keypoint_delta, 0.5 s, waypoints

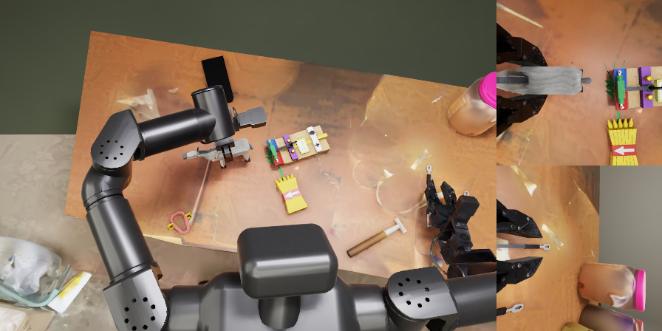R 617 1249 362, 14 50 86, 99 0 -16, 32. L -56 1197 458, 5 100 2, 26 0 -97, 42. Camera 1315, 1 95 32, 100 -1 0

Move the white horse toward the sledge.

R500500500496500501505500499 L515498474479501537499501455
